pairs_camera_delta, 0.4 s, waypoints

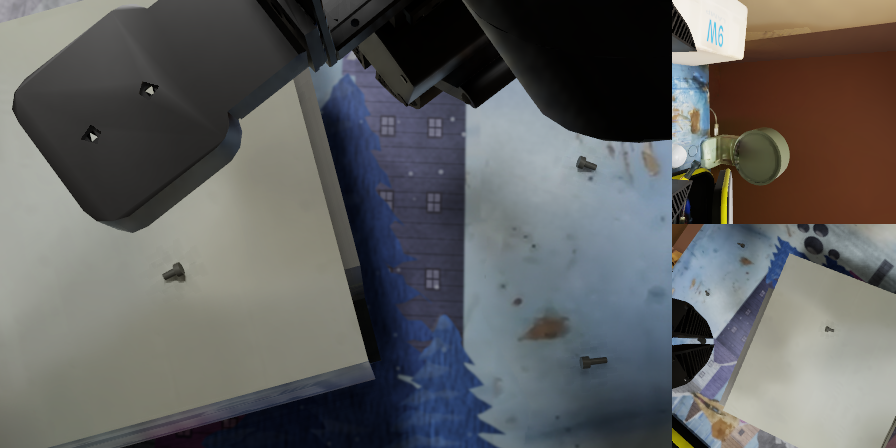R 23 -65 760, 3 17 99, -63 -76 15, 4. L -241 -180 693, 10 -90 44, 100 8 -6, 94. Camera 854, -4 -17 -98

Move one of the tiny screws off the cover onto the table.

R: position x=+40 y=-1 z=+36 rotation rx=-0.6 ry=-0.6 rz=-8.0 grip=-4
